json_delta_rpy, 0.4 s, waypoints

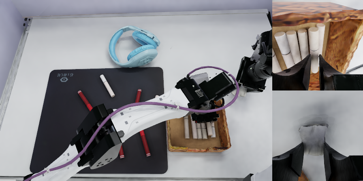R 368 -363 44, 35 -6 -94, -31 -95 -6, 37. L 248 -228 37, 23 -38 -90, 2 -92 40, 14. Camera 10 -17 737, 44 5 -89, 2 -100 -4

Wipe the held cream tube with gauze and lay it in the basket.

{"right": {"position": {"x": -5.4, "y": -29.9, "z": -28.5}, "rotation": {"roll": -5.8, "pitch": -0.6, "yaw": -4.0}, "grip": 0.00}, "left": {"position": {"x": -6.8, "y": 1.7, "z": -0.8}, "rotation": {"roll": 0.5, "pitch": 2.0, "yaw": -1.4}, "grip": 0.00}}
